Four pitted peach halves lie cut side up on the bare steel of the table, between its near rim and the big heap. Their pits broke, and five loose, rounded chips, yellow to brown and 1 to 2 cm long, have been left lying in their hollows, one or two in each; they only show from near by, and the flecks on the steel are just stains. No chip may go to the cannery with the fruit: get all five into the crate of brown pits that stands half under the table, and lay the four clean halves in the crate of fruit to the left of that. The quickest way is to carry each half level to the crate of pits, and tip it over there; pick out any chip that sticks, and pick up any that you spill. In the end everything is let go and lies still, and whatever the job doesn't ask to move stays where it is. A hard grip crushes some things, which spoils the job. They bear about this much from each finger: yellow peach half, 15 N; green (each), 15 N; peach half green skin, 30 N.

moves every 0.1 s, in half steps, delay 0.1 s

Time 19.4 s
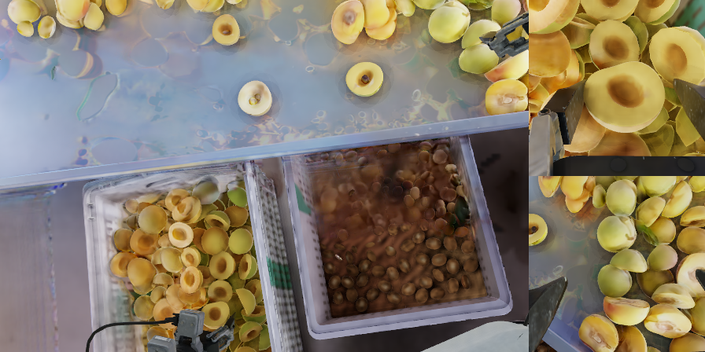C569 R532682344467583545580500561102e602565251 L393773247508584553598502482072e371636152

L495500502
L495500502
L495500502
hold
hold
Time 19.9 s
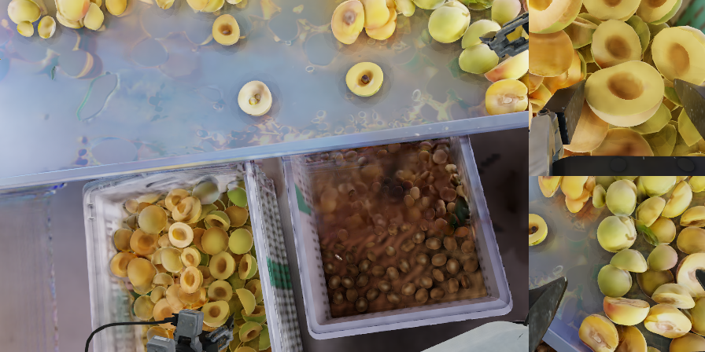C569 R532682344467583545580500561102e602565251 L393773247508584554598502482072e371636152

hold
hold
hold
hold
hold
L502470518
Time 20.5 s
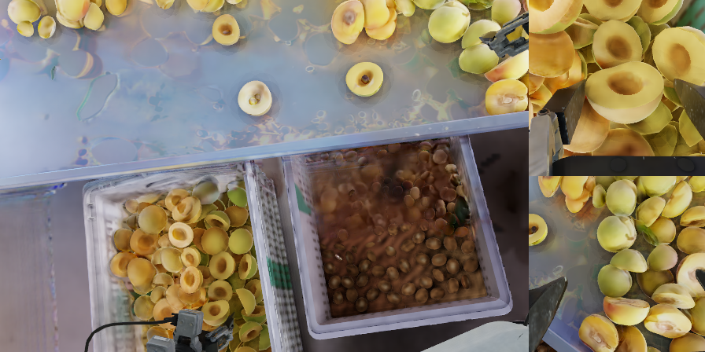C569 R532682344467583545580500561102e602565251 L393773247508584554598502482072e371635153

L505442535
L511410554
L517398556
L517392561504504499510
L518392559506506500510
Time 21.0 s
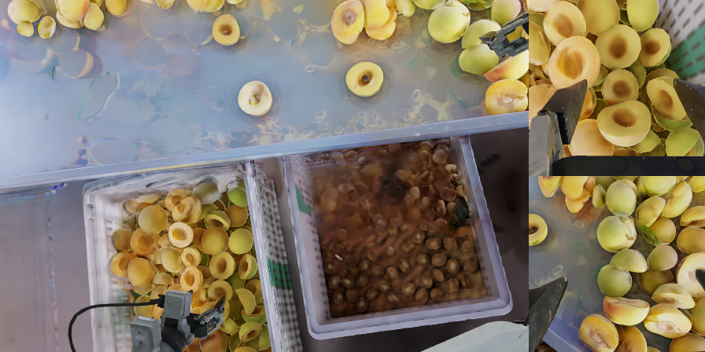C569 R532682344467583545580500561102e602565251 L393756257508584554598502483073e369623157

L517394556509510499508
L517394561511512498500
L514400564513512498500
L515400567513512498500
L516404571511510498500
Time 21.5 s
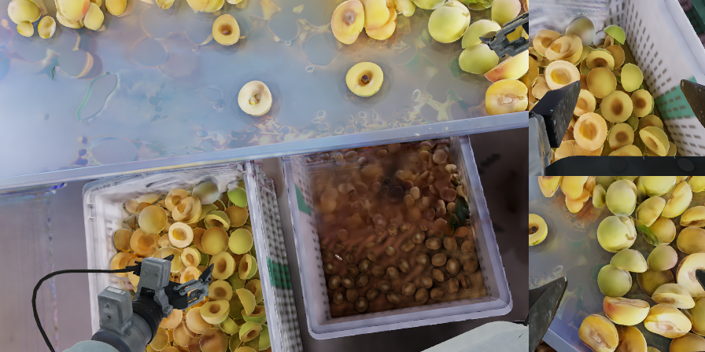C569 R532682344467583545580500561102e602565251 L397730272514579560597502475082e371607161

L514406577511510498500
L516412584514510496500
L511418591513510498500
L514430596512510496500
L514434602514510496500e481502561
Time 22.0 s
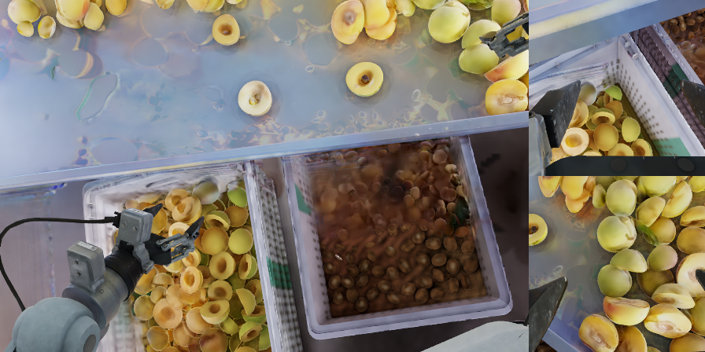C569 R532682344467583545580500561102e602565251 L402708293522571566594502466082e370609162

L510456588510506497500e488456585
L511472573507508498500
L510484565505506498500
L503490546
L505494546504504499500
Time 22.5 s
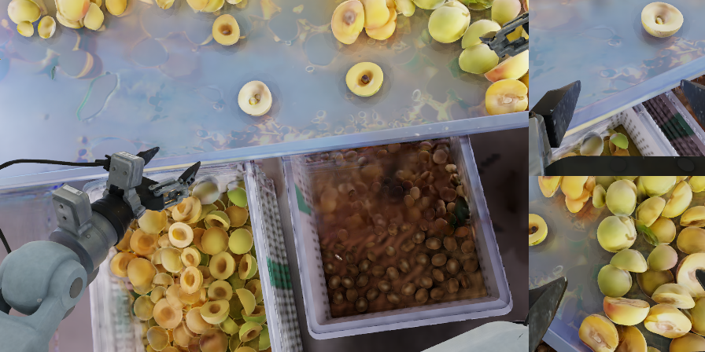C569 R532682344467583545580500561102e602565251 L405697313529565571592503461082e367604179

L509494560505506498500
L510492571505506498500
L505494548
L505502548504504499500
L511504561505506498500
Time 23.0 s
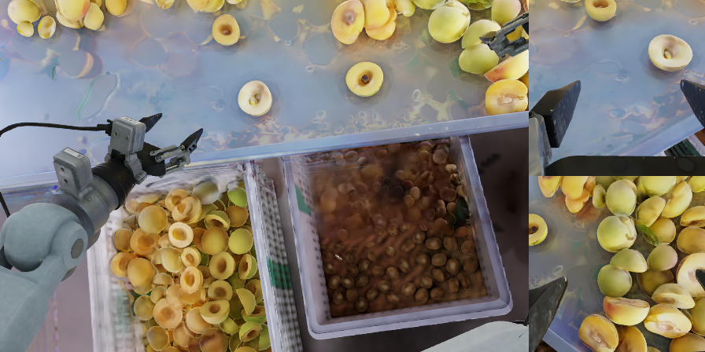C569 R532682344467583545580500561102e602565251 L407695326533561572590503457082e368601193

L511504573506506496500
L504504550e502514545
L502510549504504499500e502518545
L509512560505506498500
L513512574505506498500
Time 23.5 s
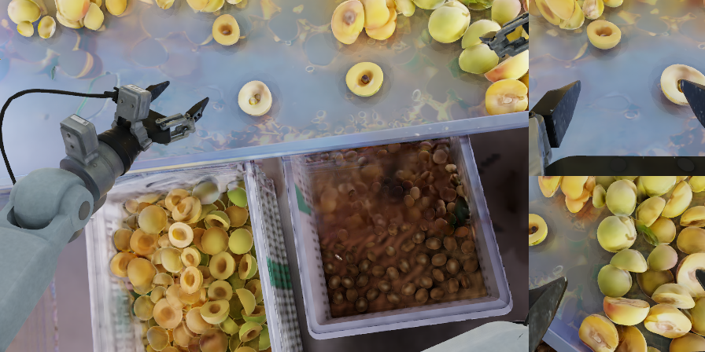C569 R532682344467583545580500561102e602565251 L410695341538556573588503452082e369603207

L504510550
L504514550505502498500
L509518560506504496500
L511522567506506496500
L504514550505504498500
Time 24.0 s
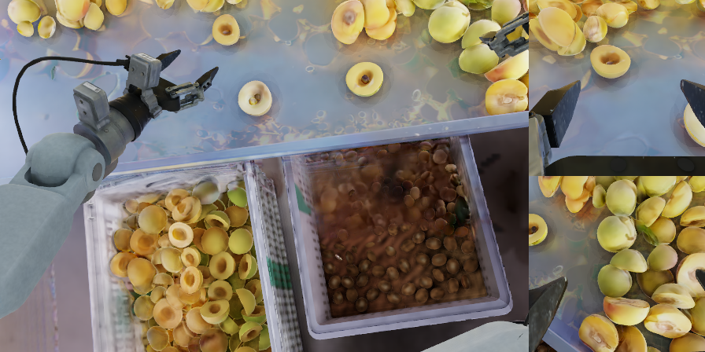C569 R532682344467583545580500561102e602565251 L413698356543552574586503448082e372607221

L499514540
L504514537
L509514537
L505512529
L503510522e505520516
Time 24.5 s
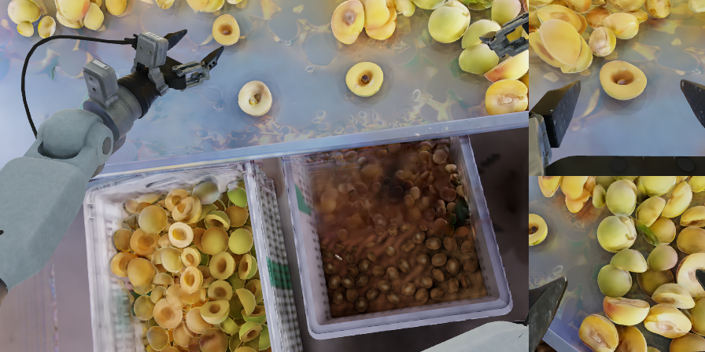C569 R532682344467583545580500561102e602565251 L414700365544550574585503448082e375612231

L502508518501502498500e504518512
L504508514
L503508516
L506506515
L506508515
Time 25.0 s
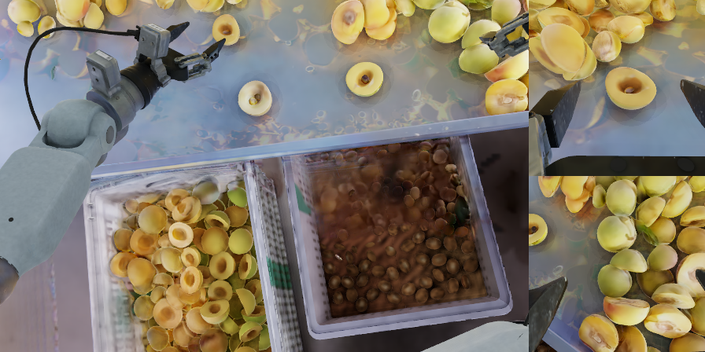C569 R532682344467583545580500561102e602565251 L415702370545549574585503447082e377615234

L503506510
L503504503
hold
L504502501
L504502501
L504504499
L503504499
hold
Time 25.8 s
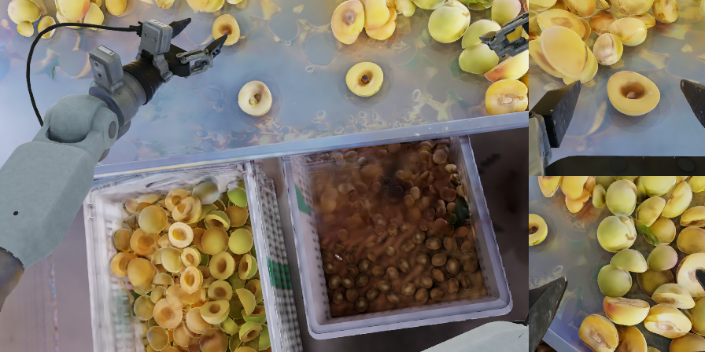C569 R532682344467583545580500561102e602565251 L415702371545549574585503447082e378616237

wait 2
L511522510502500501495
L522542522502500501495
L527554526500502500493
L521548531502500501495
L510540527502498501493
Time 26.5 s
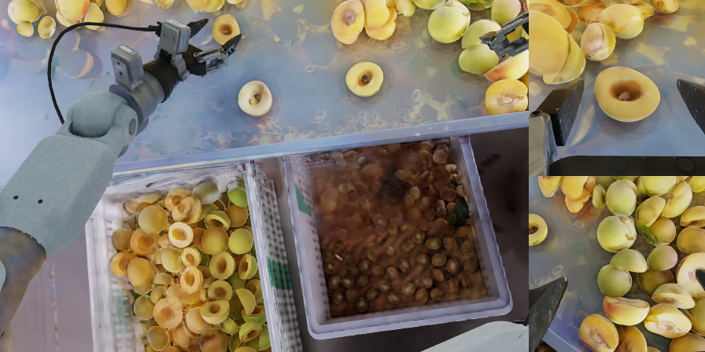C569 R532682344467583545580500561102e602565251 L420711375546549574584503446076e381621242

L507538517500498500493
L499520510502500501493
L498504506502500501493
L496496505502500501493
L497496503500500500493
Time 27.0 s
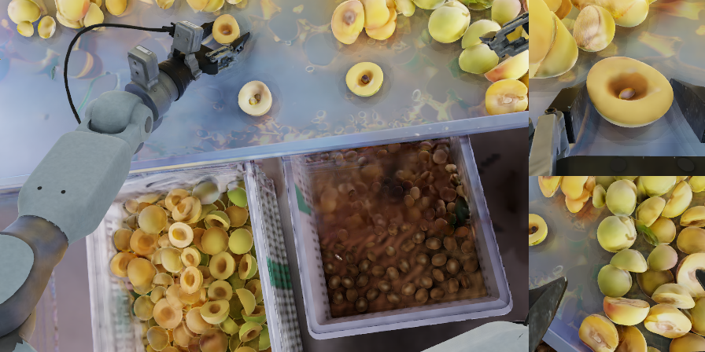C569 R532682344467583545580500561102e602565251 L422717378545549574584503446066e383626246

L497496503500500500493
L497498501500500500493
L499498502500500500493
L500498500500500500493
L500498500500500500493
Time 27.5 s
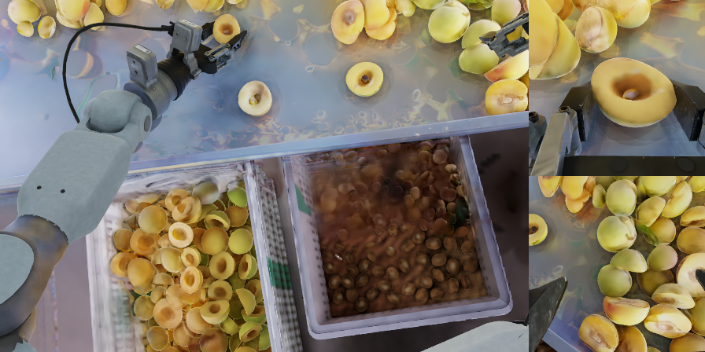C569 R532682344467583545580500561102e602565251 L421717378545549574584503446055e383626246

L500500500500500500493
L500500500500500500493
L500500500500500500493
L500500500500500500493
L500500500500500500495
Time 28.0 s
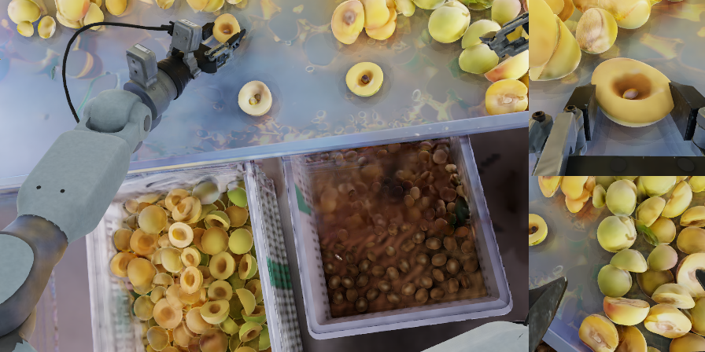C569 R532682344467583545580500561102e602565251 L421716378545549574584503446050e383626246

L500500500500500500506
L501476496
L502450494
L510412482
L520394467
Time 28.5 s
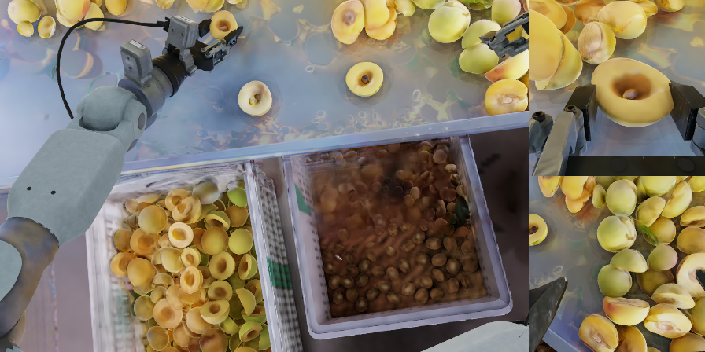C569 R532682344467583545580500561102e602565251 L421710377545549574584503447050e382622244

L522428474
L513476487e489492483
L504508493e494508494
hold
hold
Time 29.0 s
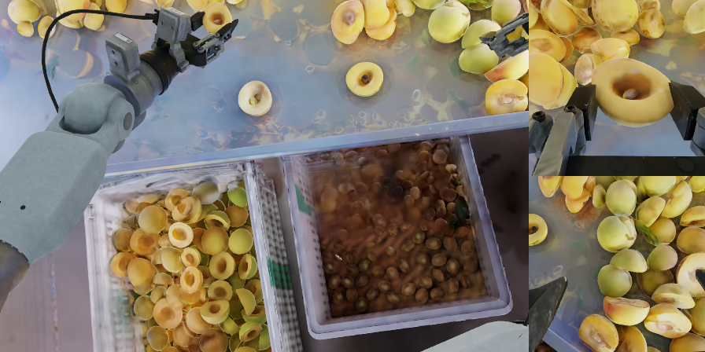C569 R532682344467583545580500561102e602565251 L424699373545549574584503446050e379614237

hold
L514496473500502500500
L527494446500506500500
L537494430500510500500
L527498452500506500500
L525496452500506500500
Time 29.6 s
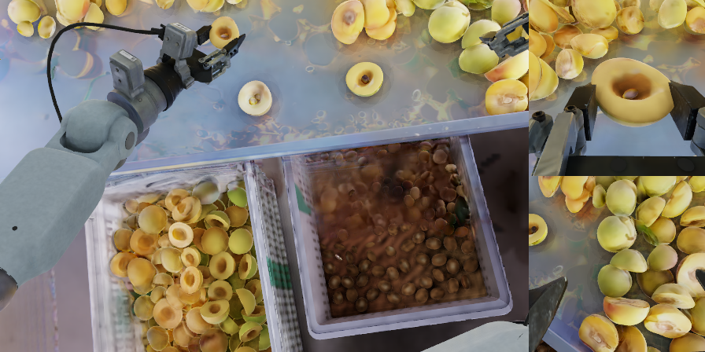C569 R532682344467583545580500561102e602565251 L428698364548549573582504443050e376612231

L529492440500508500500
L534492431500508500500
L527494452500506500500
L528496450498506499500
L528494442500508500500
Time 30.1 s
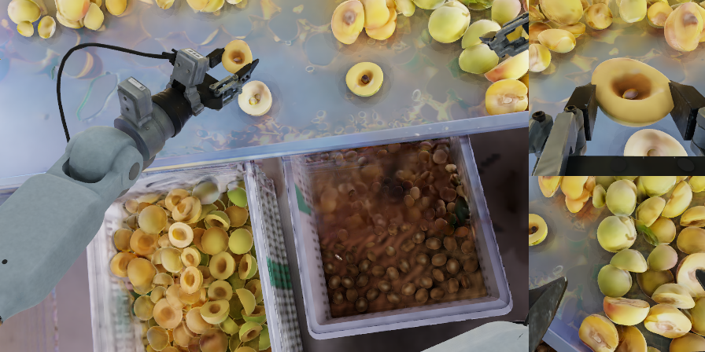C569 R532682344467583545580500561102e602565251 L435696352552549570579504439050e373609223

L534494431500510500500
L525496452e486502466
L525496452500506500500e486504466
L530496443500506500500
L537496430498508499500
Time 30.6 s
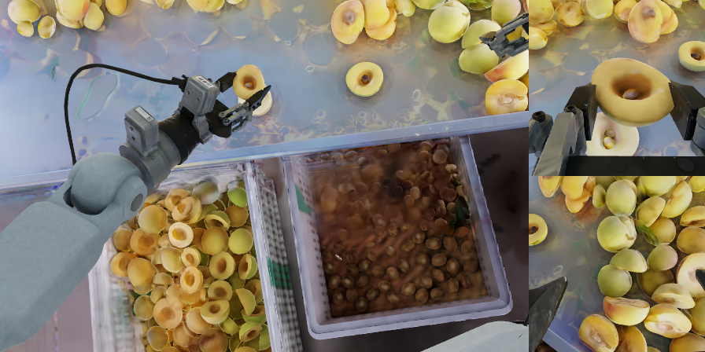C569 R532682344467583545580500561102e602565251 L441694338556548567575504435050e370608215

L526498450498506499500
L525502452500506500500
L528504442500508500500
L535506429498508499500
L525502452
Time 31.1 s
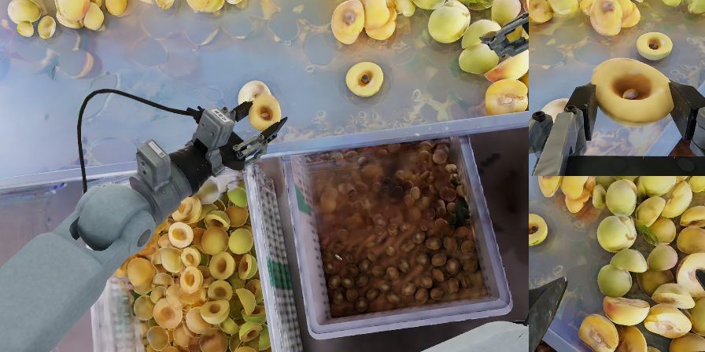C569 R532682344467583545580500561102e602565251 L449694324560549564571504430050e367608207

L525510452500506500500
L526516443500508500500
L532522431498508499500
L524512453
L524518455504506501500e493520478
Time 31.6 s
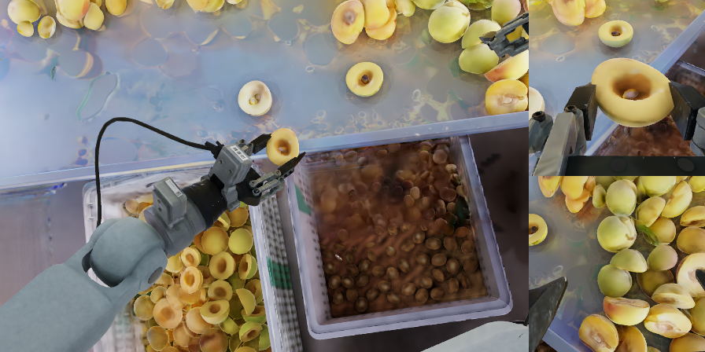C569 R532682344467583545580500561102e602565251 L455697311563549560568504426050e366609200

L526526450508510503500e491526478
L530532445504510501500
L525532452515512505500
L522532455528514510500
L521540452530516512500
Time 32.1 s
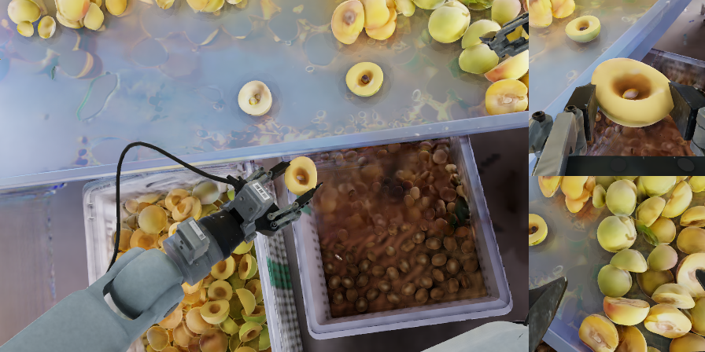C569 R532682344467583545580500561102e602565251 L461703300566545560560516422050e364614196

L521538457530516512500
L517536462530514512500
L517538463530514512500
L513536468530514512500
L510538472529512514500
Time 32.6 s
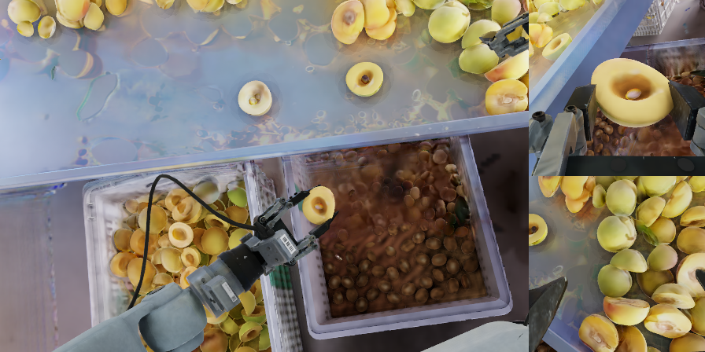C569 R532682344467583545580500561102e602565251 L467710290570535562544547423050e363622197

L508536475531510515500
L508532477529510514500
L502524488518506508500
L501518492518506508500
L503516492521506512500
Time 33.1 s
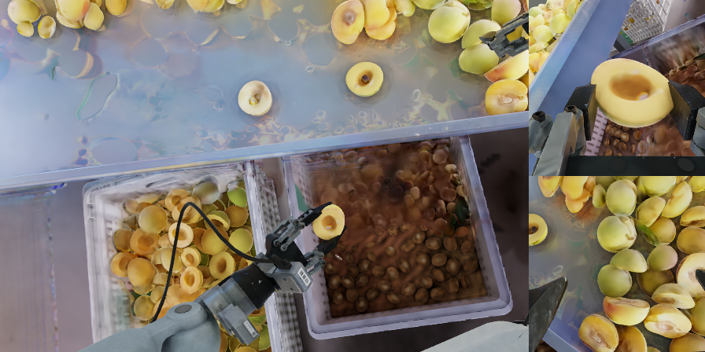C569 R532682344467583545580500561102e602565251 L470716284573527563532568434050e363629199

L501518492520506511500
L503514492525506513500
L500516494533508515500
L503518492535508516500
L499518496535506516500e509518541
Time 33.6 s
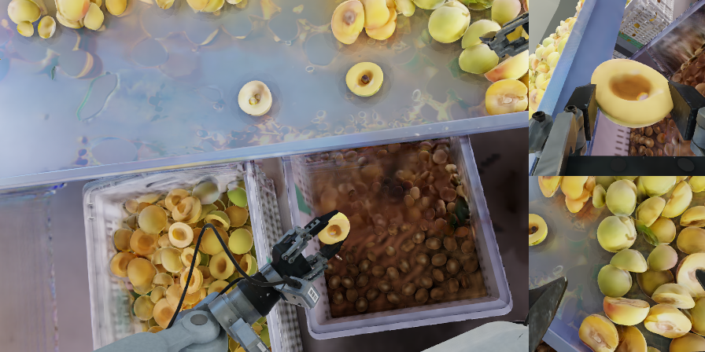C569 R532682344467583545580500561102e602565251 L471718281574519564519586452050e364634202

L499512496554512540500e509502543
L498512495573518565500
L495504502581518572500
L497502503581518572500
L497502501581518572500
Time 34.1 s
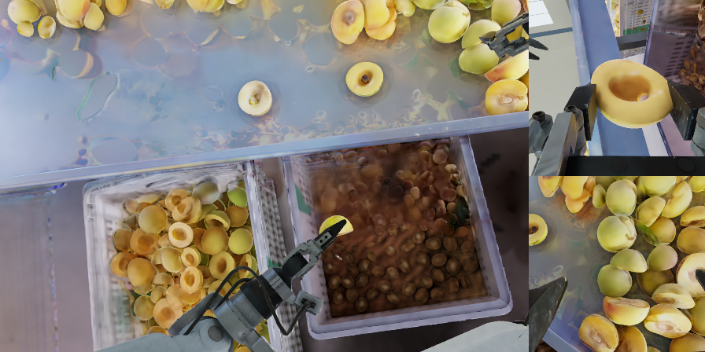C569 R532682344467583545580500561102e602565251 L472721279575517564471595510050e365635209

L498502499581518572500
L498502499579520571500
L497500501580518570500
L493496508555508544500e488530430
L492492510531502521500e495518460
